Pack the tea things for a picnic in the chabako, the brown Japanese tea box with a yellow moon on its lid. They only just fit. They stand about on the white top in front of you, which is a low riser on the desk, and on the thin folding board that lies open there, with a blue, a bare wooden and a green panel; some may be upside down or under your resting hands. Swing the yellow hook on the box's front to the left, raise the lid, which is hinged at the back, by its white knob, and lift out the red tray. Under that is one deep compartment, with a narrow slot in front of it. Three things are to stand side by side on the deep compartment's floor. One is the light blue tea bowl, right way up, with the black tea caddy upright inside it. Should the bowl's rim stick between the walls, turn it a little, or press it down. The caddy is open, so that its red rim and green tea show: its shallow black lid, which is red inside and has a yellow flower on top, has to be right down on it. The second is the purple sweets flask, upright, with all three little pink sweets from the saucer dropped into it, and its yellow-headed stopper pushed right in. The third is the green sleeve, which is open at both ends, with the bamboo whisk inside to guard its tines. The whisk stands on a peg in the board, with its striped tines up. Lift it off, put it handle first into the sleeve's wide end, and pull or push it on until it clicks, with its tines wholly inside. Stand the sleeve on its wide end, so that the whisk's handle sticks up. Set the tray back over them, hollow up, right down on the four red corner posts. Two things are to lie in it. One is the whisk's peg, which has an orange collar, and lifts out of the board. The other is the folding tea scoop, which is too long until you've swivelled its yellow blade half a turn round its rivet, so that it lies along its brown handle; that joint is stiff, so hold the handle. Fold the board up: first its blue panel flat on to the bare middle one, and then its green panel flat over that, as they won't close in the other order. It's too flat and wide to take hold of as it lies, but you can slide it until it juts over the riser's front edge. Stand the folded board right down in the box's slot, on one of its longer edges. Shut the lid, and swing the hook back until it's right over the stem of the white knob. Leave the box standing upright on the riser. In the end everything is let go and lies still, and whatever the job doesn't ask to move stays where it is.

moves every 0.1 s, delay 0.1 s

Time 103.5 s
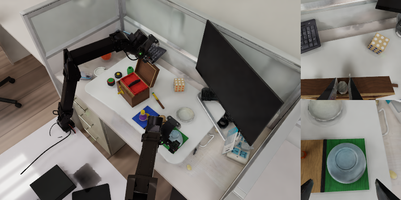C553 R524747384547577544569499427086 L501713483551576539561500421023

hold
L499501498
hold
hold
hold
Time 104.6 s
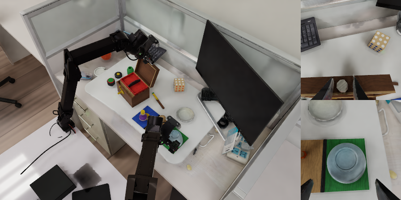C553 R524747384547577544569499427086 L500713482550578538561500420029

L459492469497502488500
L461512468496502493500
L466533471496501501500
L470550477495500511500
L475549480496499514500
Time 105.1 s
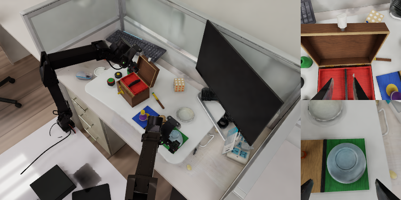C553 R524747384547577544569499427086 L482721468552579532559493420029

L481535488499499512500
L485525491500499509500
L492510497501499504500
L497503499
hold
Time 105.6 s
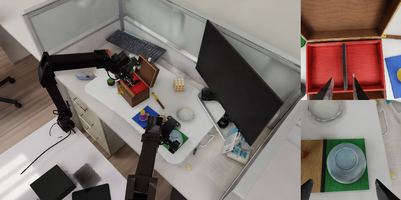C553 R524747384547577544569499427086 L475734463540587529560499420029

hold
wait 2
L502506503
L505511504
L507513505
L505510504500499500500
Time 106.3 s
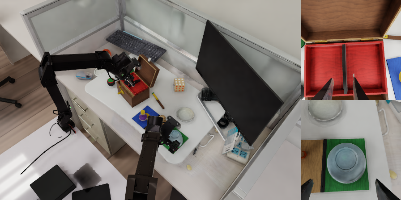C553 R524747384547577544569499427086 L476736463540587530560500420029

L505508504
L505507504
L504508504
L503508504
L502506503
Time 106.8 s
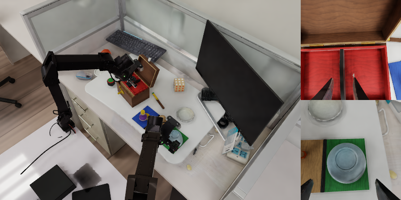C553 R524747384547577544569499427086 L478740465540587530561500420029

L502505502
L503506502
L502505502
L501503502
L501502502500500500470
